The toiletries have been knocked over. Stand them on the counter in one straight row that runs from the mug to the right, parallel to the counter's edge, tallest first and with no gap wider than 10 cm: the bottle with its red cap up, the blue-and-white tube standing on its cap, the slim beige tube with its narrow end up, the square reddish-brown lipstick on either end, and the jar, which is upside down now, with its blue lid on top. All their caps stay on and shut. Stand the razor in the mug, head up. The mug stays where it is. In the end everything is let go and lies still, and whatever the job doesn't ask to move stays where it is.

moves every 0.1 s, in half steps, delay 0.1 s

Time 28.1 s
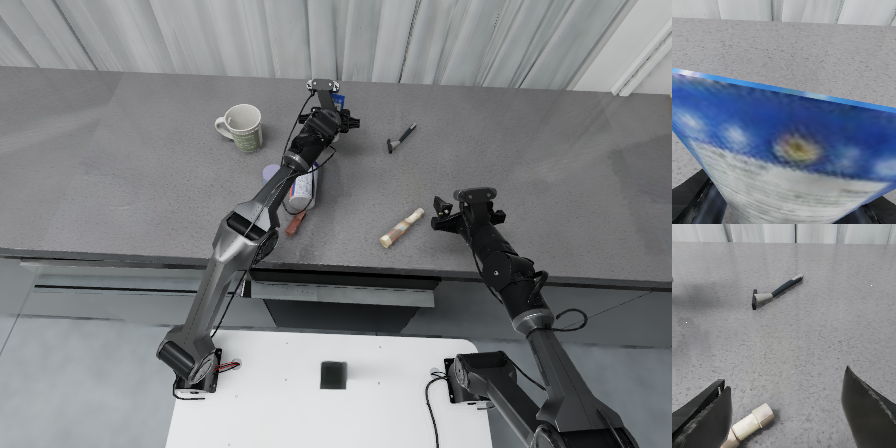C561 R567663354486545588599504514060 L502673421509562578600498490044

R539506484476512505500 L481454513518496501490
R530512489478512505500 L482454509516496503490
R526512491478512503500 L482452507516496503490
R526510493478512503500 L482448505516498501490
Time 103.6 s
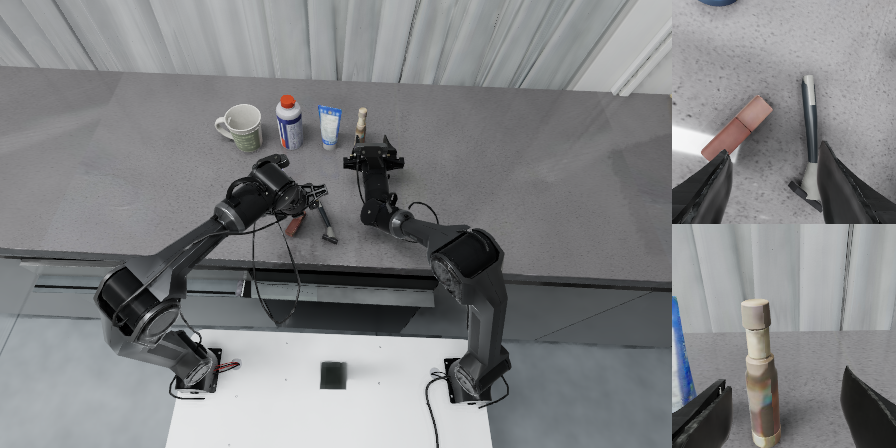C561 R527674405496507600600501503059 L486675354512592538594477526044

R559524471480494501500 L513502477488492505500
R557526469480494501500 L505498478488492505500
R560526463478494501500 L503496478490494504500
R572528457474494503500 L505498478490494504500
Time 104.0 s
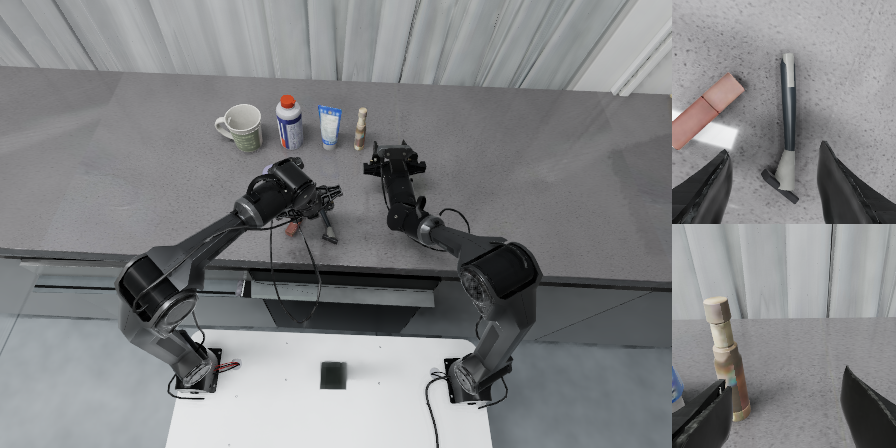C561 R538672399492515599600503508059 L493677354513593533592477530044

R555530472478496503500 L497496480492494504500
R553530468476498503500 L489494480492496504500
R556528459474500501500 L485490481492496506500
R566528449470500501500 L485490479494496506500
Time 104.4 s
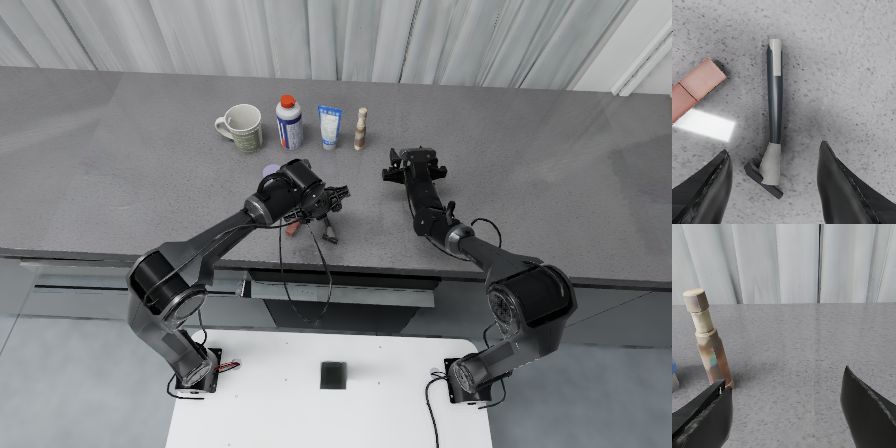C561 R547669391487522597599505512059 L497679353513594531592477532044

R550532464476502503500 L483488479494496506500
R548530462474504503500 L479488481496496506500
R552526458472504503500 L475486481496498506500
R560522447470506503500 L473486481496498506500
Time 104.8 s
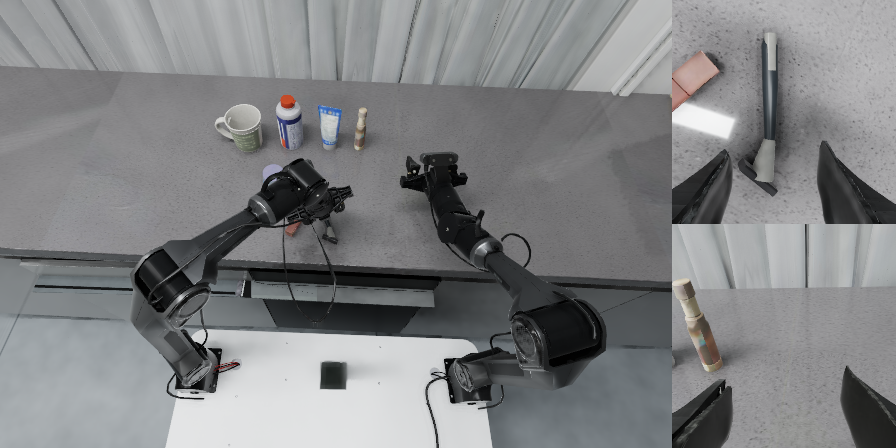C561 R555666383486530594599506512059 L498679353513594530591477533044

R546530464474506503500 L473486481496498506500
R542532462474506503500 L473486481496498508500
R546530456470506503500 L473486483496498508500
R554526448468508503500 L473486483496498508500
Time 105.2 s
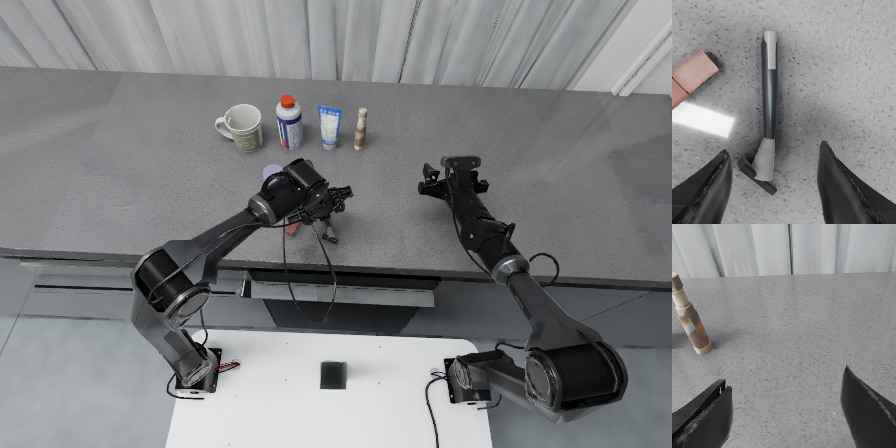C561 R563662374488537592599508510059 L498679353513595530591477533044

R538532464472506503500 L473486483498498506500
R534528462472508503500 L471486481498498506500
R534522456472508505500 L471486481498498506500
R540514446470510505500 L471486481498498506500
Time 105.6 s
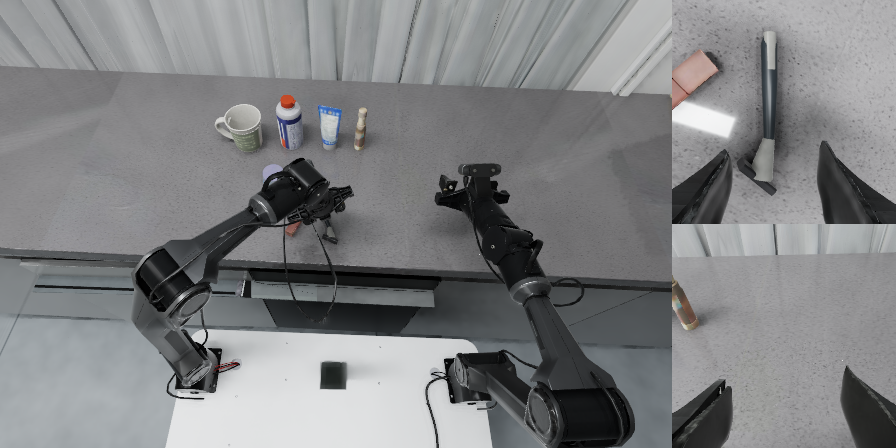C561 R570660364491545589600505507059 L498679353513595530591477533044

R528518465474508505500 L471486481498498506500
R525522471476508505500 L471486481498498506500
R523524475476510505500 L475488485498498506500
R523524475476510505500 L481494489498498506500
